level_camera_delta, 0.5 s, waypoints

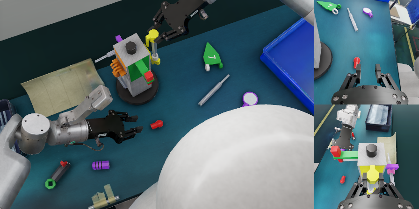R 0 759 383, -74 50 -44, -51 1 86, 21. L -59 910 198, 85 49 20, 38 -31 -87, 28. Camera 1034, 0 96 27, 100 0 0

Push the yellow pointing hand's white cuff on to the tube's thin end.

R495514497502500498479 L500500500500500500501
